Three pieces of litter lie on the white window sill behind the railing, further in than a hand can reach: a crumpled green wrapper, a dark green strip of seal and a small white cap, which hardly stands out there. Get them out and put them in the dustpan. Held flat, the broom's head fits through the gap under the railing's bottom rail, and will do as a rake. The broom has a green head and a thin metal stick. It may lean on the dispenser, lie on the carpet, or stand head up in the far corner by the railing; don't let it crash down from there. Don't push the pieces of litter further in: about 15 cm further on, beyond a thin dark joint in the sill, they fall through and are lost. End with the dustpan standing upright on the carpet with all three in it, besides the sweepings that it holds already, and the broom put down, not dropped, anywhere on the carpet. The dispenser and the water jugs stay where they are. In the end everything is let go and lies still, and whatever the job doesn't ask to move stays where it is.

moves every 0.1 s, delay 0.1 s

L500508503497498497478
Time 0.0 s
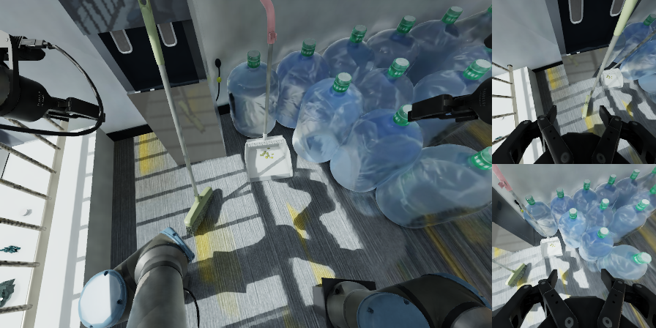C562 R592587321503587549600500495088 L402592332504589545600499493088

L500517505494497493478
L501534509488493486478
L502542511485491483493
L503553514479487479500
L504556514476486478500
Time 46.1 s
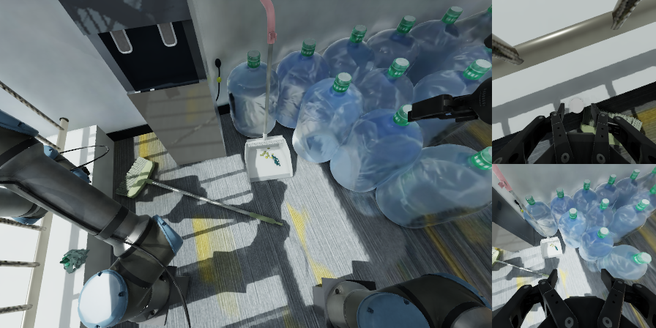C562 R592587321503587549600500495088 L299722340474597501507500600058

L498504500
L499499500501500500460
L499499500501500500460
L500499499500500500460
L500500499500500500460
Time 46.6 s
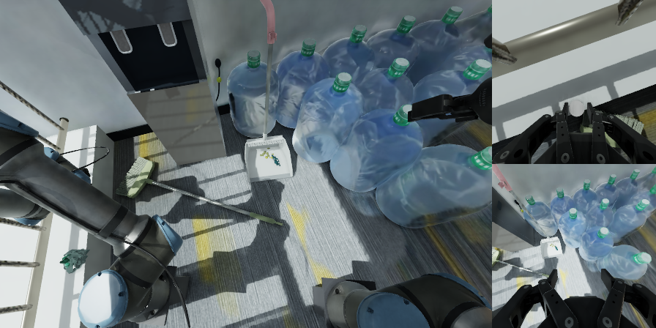C562 R592587321503587549600500495088 L299723340474597502507500600037

L500500499500500500470
L500499501500500500470
L502491500500500500470
L503482501
L504477502
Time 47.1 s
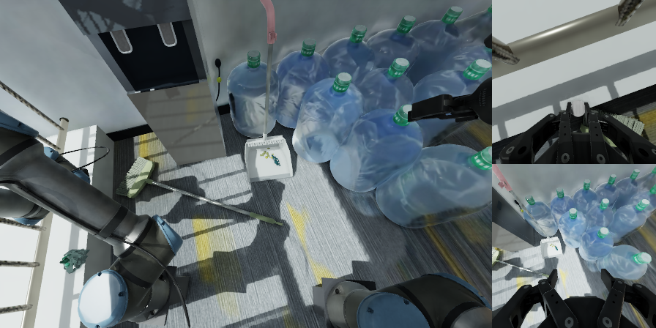C562 R592587321503587549600500495088 L299722340475597502507500600031

L504479502
L503488501
L502495501
hold
hold
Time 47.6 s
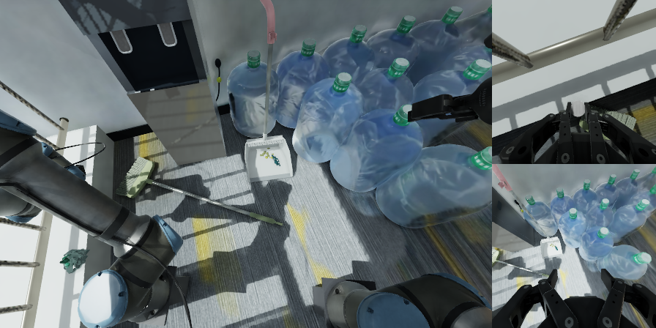C562 R592587321503587549600500495088 L300715340474597502507500600031

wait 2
L509497503
L517494505
L535490510500501500490
L546489512500503501490
L563493515501507501490
L570497516501511501490
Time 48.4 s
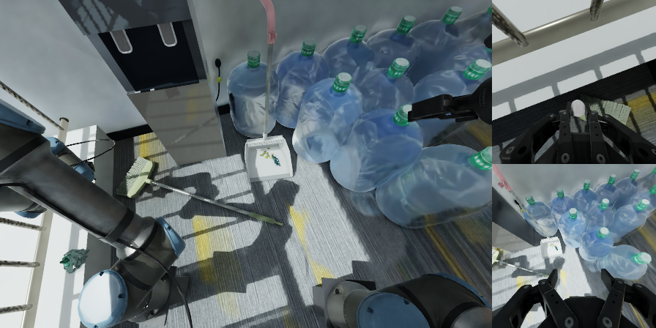C562 R592587321503587549600500495088 L314713344474597503509500600031

L577501517501514501490
L577502517501515501490
L578503516501515502490
L577504517501514501490
L578504517501514501490
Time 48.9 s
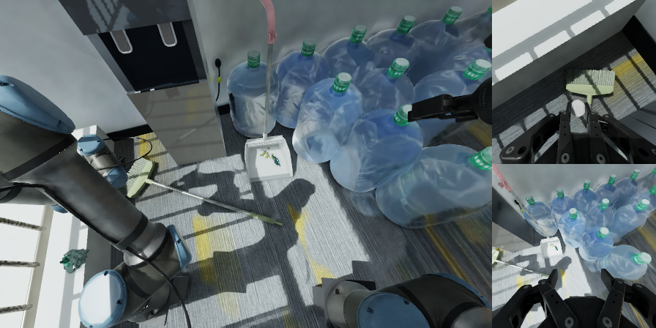C562 R592587321503587549600500495088 L348714351474596510531499595031

L577505517502514501490
L578506516502514502490
L578508516501514502490
L578509516501514501490
L577510516501515501490
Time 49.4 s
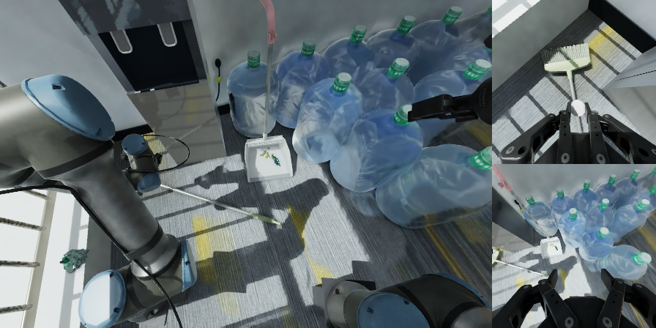C562 R592587321503587549600500495088 L384716358475595517551498586031

L577510517501515501490
L578511517501514501490
L577511517501514501490
L578513516501514501490
L577513517501514501490
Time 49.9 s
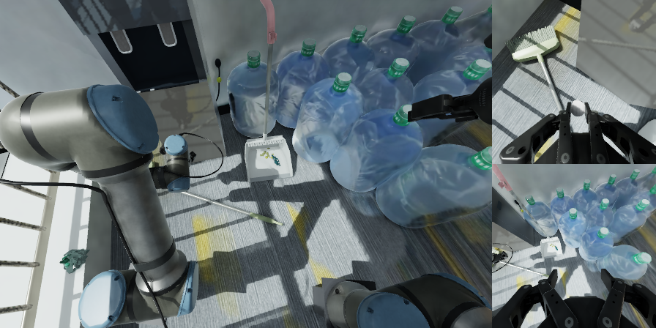C562 R592587321503587549600500495088 L420721365478595524569497572031

L578514517501514501490
L577514517501514501490
L577515516501514502490
L576516516501514501490
L577517516501514501490
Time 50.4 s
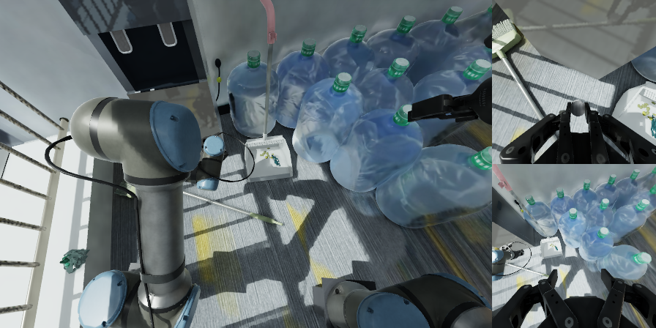C562 R592587321503587549600500495088 L455727373483594530584498555031

L577518516501514501490
L577518516501514502490
L576519516501514501490
L576519516501514501490
L576520515501514501490
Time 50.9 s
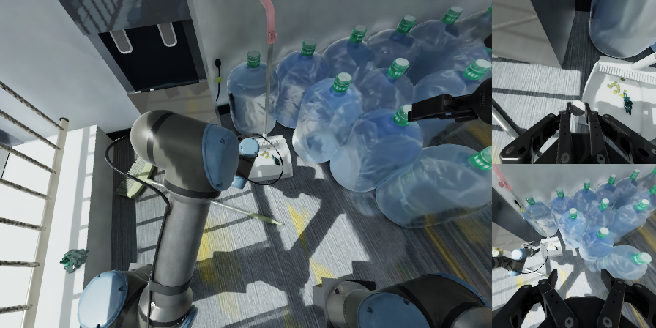C562 R592587321503587549600500495088 L490735380488593535594499535031

L575520515501514502490
L564519513501512501490
L555517512500510501490
L538512508500507500490
L529508506500505501490
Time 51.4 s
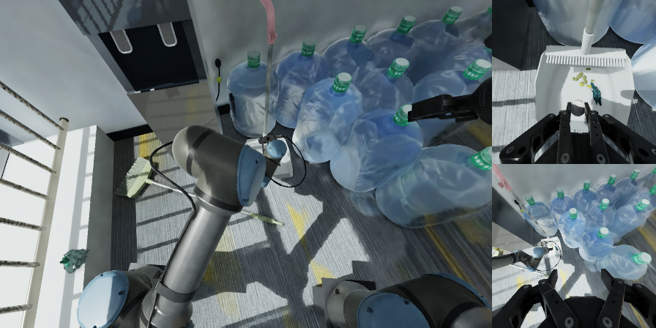C562 R592587321503587549600500495088 L520744386494592538599500517031

L513504502
L505502502
hold
hold
L499507503
L499513505
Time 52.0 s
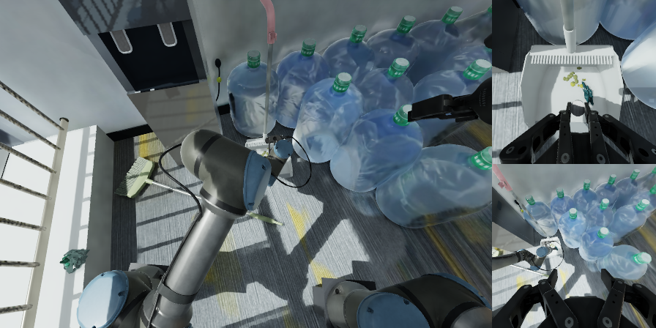C562 R592587321503587549600500495088 L525745387494592539599500513031

L499522509
L498527512
L498530513
L498529513
L498523510
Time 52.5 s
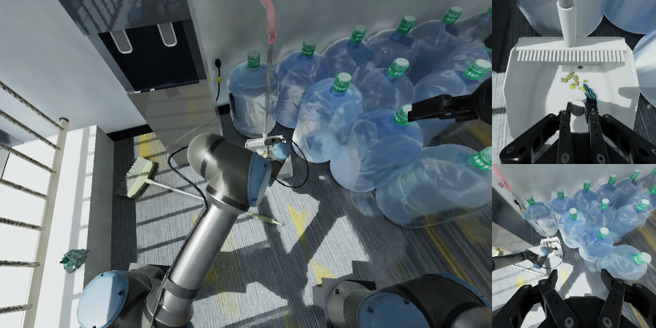C562 R592587321503587549600500495088 L524756391494592539599501513031

L498517508
L499508504500500500518
L500503503500500500518
L500500501500500500518
L500500501500500500513
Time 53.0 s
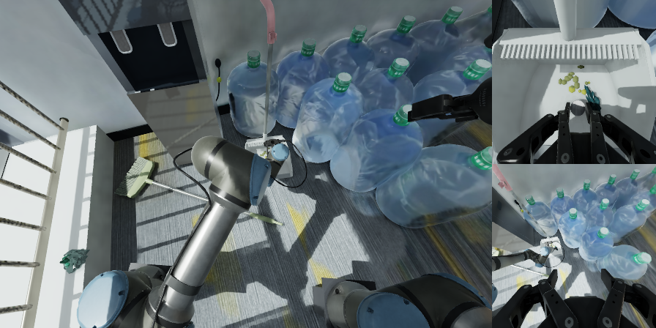C562 R592587321503587549600500495088 L524761393494592539599501513042

hold
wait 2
L500492497
L501483495
L502465489
L504453486
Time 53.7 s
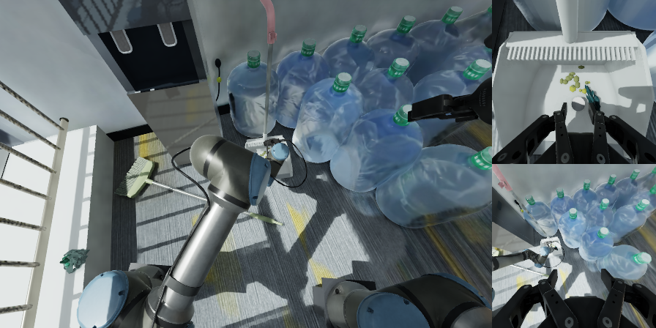C562 R592587321503587549600500495088 L524758392494592538599501514048

L493450481500497498540
L482454480499494497540
L461465476498488496539
L447471475498485496527
L434478473498482495515
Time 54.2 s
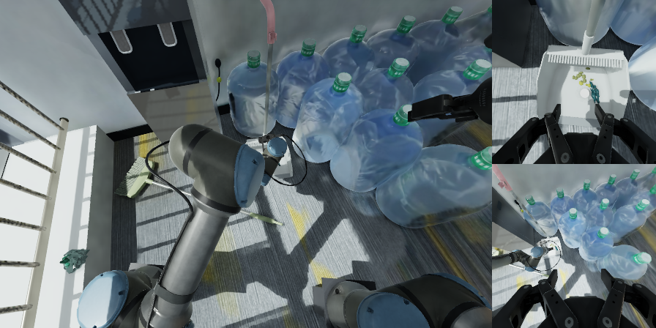C562 R592587321503587549600500495088 L515739383494593536597498523079

L432478473498481495500
L429480473497481495500
L430480473497481495500
L429481473497481496500
L430481472497481497500
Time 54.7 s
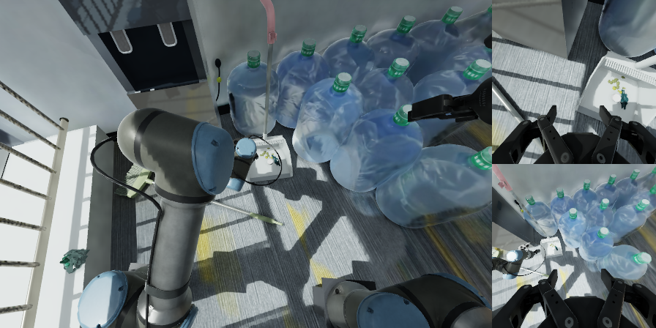C562 R592587321503587549600500495088 L484731370491595529586493550088

L429482473497482498500
L429482473498482497500
L428483472498482498500
L429483471498482498500
L429484471497482499500
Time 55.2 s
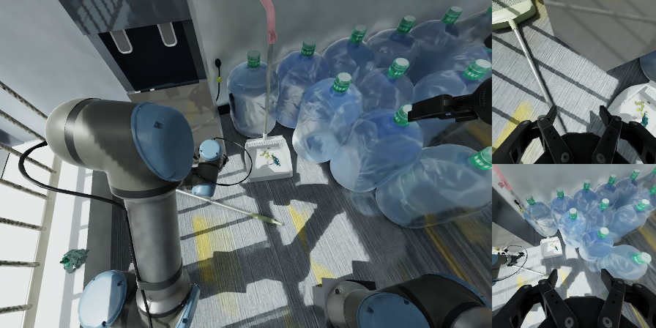C562 R592587321503587549600500495088 L451723357487597521568493573088

L429484471497482499500
L429484470498482500500
L430485469498482500500
L430485467498481500500
L431486466498481500500
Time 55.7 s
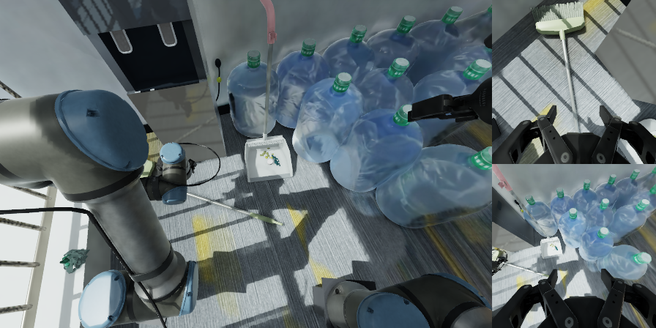C562 R592587321503587549600500495088 L419717344483598513544496590088

L431486464498482501500
L431487463498482501500
L432487462498482502500
L433487460499481502500
L435488458499481502500
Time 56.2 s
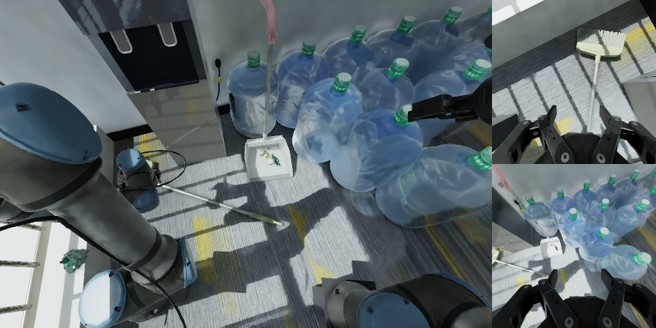C562 R592587321503587549600500495088 L387711328479598504516499599088

L436488456500481502500
L438489454500481503500
L439489452500481504500
L442490449500481504500
L443490446501481504500
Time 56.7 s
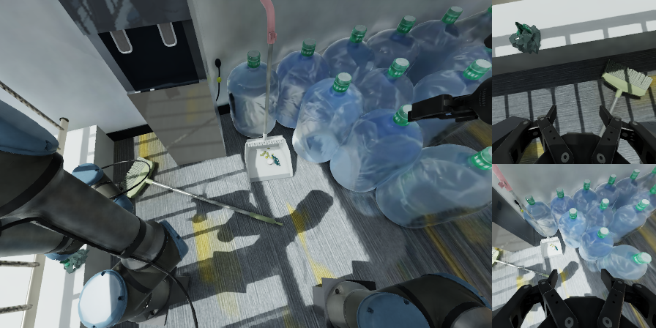C562 R592587321503587549600500495088 L358706307475597497486500599088

L446491443501480504500
L448491441502480504500
L454492439502480504500
L458493437503481505500
L467494444503483504500
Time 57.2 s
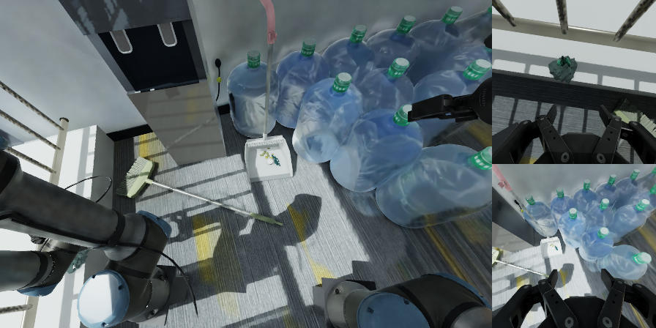C562 R592587321503587549600500495088 L334702281471595490456496590088

L473496451503486504500
L482497466502490502500
L487498475501493502500
L494498489501497501500
L497499495
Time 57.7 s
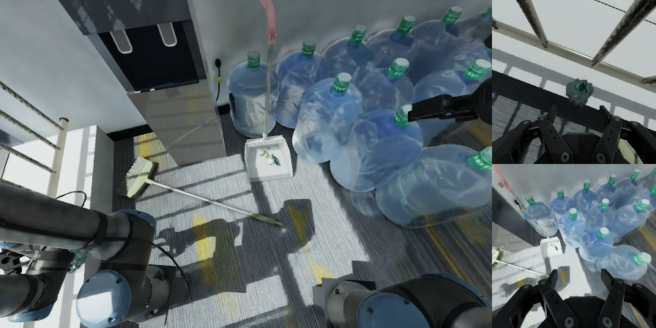C562 R592587321503587549600500495088 L324701263469594488441491580088

hold
hold
hold
hold
L498508499
L495516498500499500500
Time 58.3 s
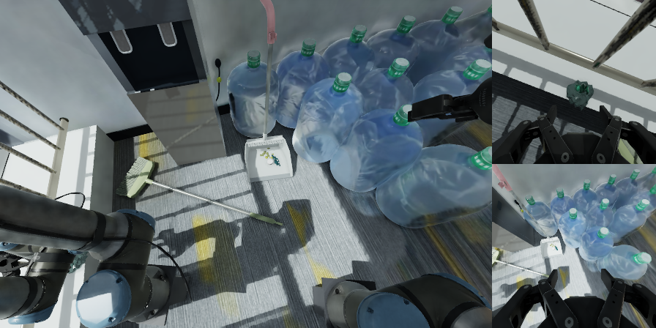C562 R592587321503587549600500495088 L324701262468594488440490580088

L490529496500498500500
L486535495500497500500
L487536495
L490530496
L492524496
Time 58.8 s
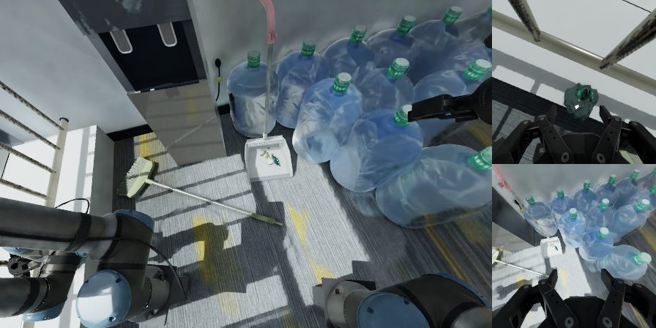C562 R592587321503587549600500495088 L319714261469594487438490578088

L493521497
L493518497
L494516498
L496509498
L498504499
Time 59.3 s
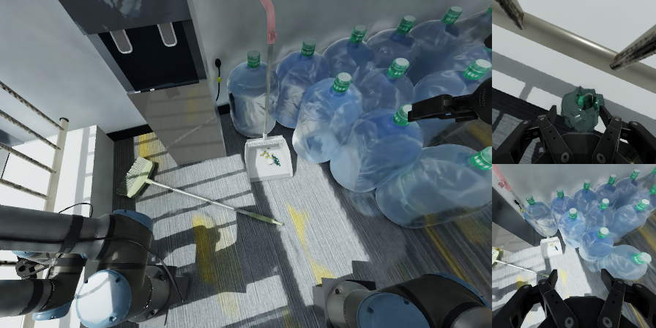C562 R592587321503587549600500495088 L316723259469594487438490578088

L499499500500499500460
L499499500500499500460
L499499500500499500460
L500501500500500500460
L500500500500500500460
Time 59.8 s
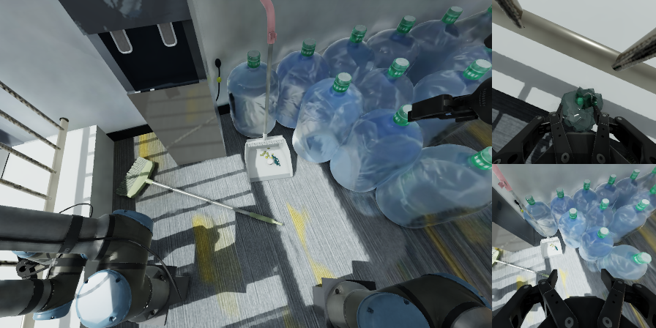C562 R592587321503587549600500495088 L316723259469594487438490578061

L500500500500500500460
L500500500500500500460
hold
hold
hold
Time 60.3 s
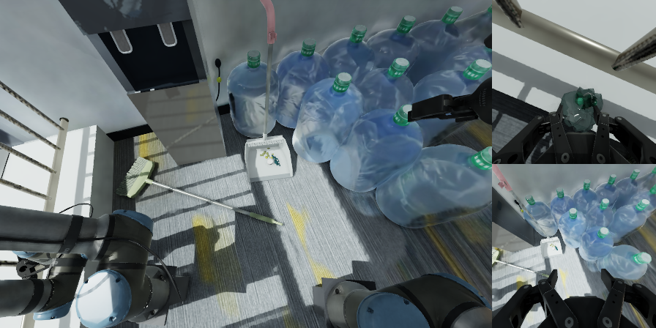C562 R592587321503587549600500495088 L316723259469594487438490578061

L502491501
L503482501
L504477501
L504479501
L503488501
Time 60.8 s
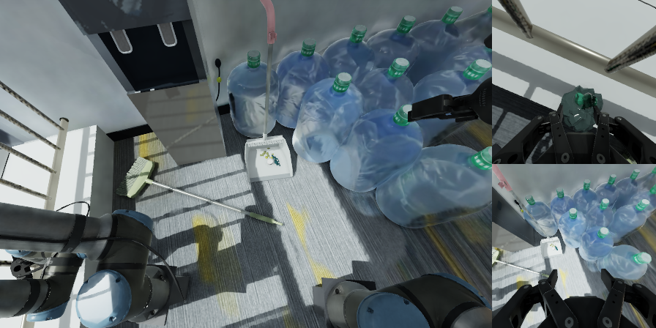C562 R592587321503587549600500495088 L317717259469594487438490578061

L502494501
hold
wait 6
L503496509
L505492517
L514488533499502500490
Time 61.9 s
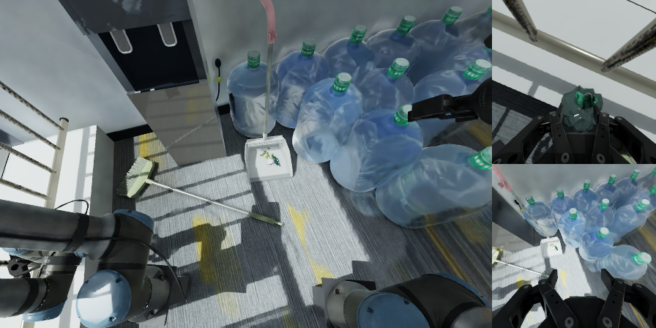C562 R592587321503587549600500495088 L318714261469594487438490578061

L519486542499504499490
L532492555498511498490
L540498559498516497490
L551504561498521496490
L555505560498522496490
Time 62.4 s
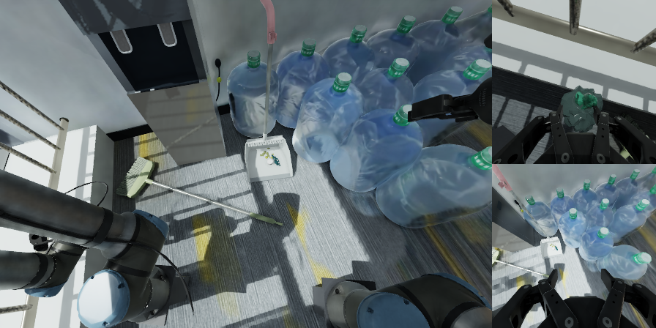C562 R592587321503587549600500495088 L331711283469595489450493586061

L559506556499522496490
L561507554499522496490
L565507550500522496490
L567508548500522496490
L568509544500522497490
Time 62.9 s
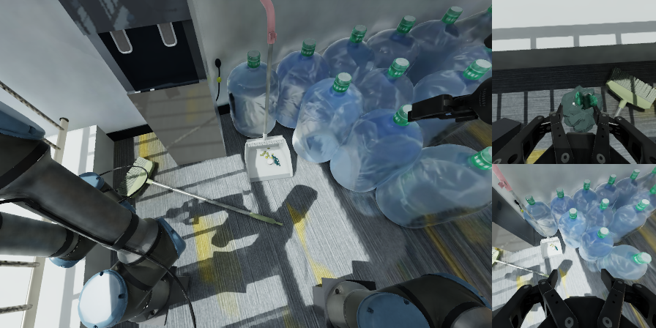C562 R592587321503587549600500495088 L359713308473596498482497598061

L570510543500522497490
L571510541501522497490
L571510539501522497490
L572511537502522497490
L573512536502522498490
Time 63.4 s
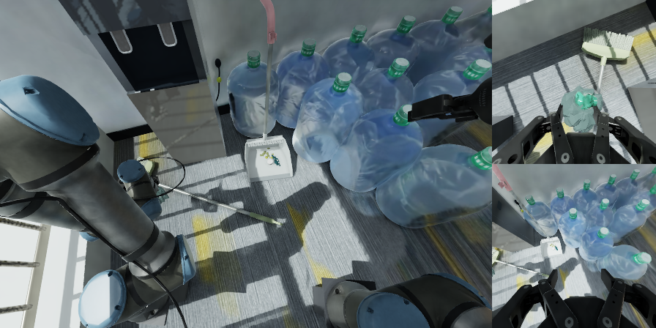C562 R592587321503587549600500495088 L391717326479597508517496598061

L574513535502521498490
L574513535502522499490
L574513533502522499490
L574514533503522499490
L574514533503522499490
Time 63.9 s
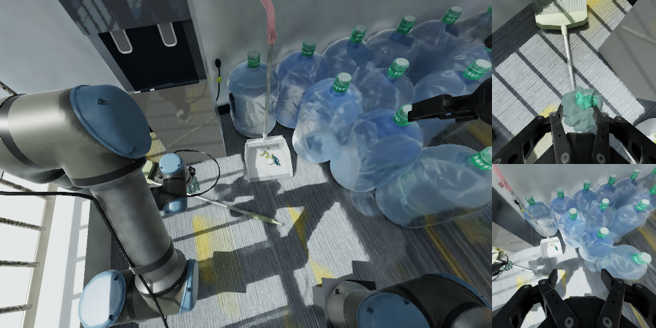C562 R592587321503587549600500495088 L425723342485597518549491586061

L575515533503522500490
L574516533503522500490
L574517533503522501490
L572518534503523501490
L573518535503523501490
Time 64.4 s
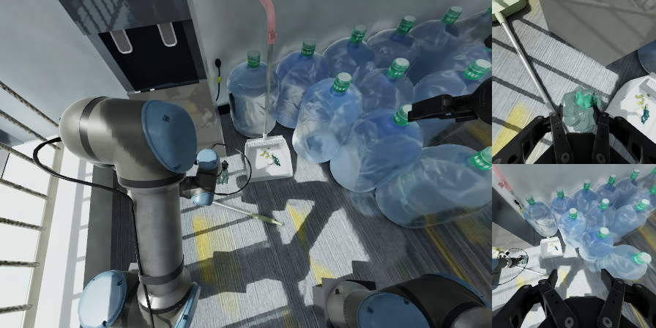C562 R592587321503587549600500495088 L459730357493596527576488564061

L571519536503523502490
L571519537503522502490
L569520539503523503490
L567520540503522503490
L558518536502520503490
